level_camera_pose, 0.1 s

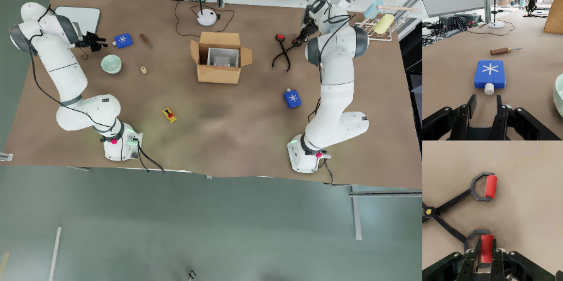R 577 1185 998, -34 94 5, 26 4 97, 20. L -672 1159 953, 80 50 33, 38 0 -93, 38. Camera 1201, 1 97 26, 100 -1 0
R644796500466594505526504597020 L332790488580550533538500407038

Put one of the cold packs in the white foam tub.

R644796500466594505526504597034 L337792490580550532538500407038
